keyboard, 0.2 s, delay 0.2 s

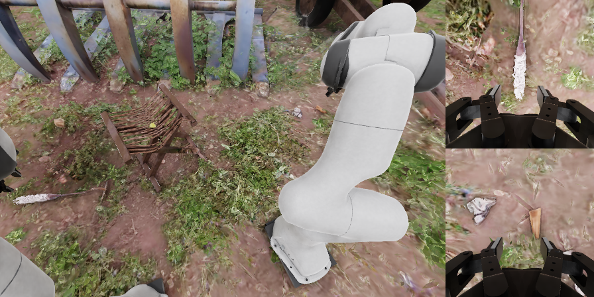R 575 629 771, -9 98 16, 90 1 44, 51. L -773 622 267, -20 98 -3, 12 -1 -99, 50. Camera 802, 0 83 55, 100 0 0

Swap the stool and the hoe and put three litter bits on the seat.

R> d4 f10 w3 x1
